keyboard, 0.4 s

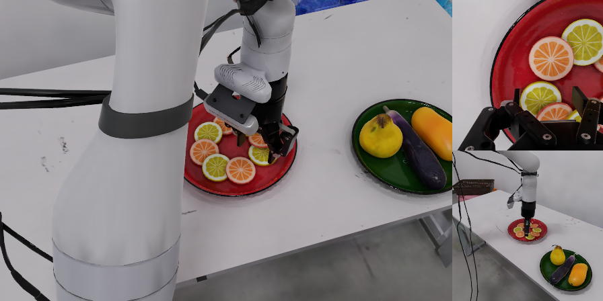R 30 664 473, -5 100 -4, -81 -2 58, 67. Camera 707, -3 81 58, 100 4 0

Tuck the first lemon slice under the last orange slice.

> d11 f7 w10 i2 q19 l1 x1
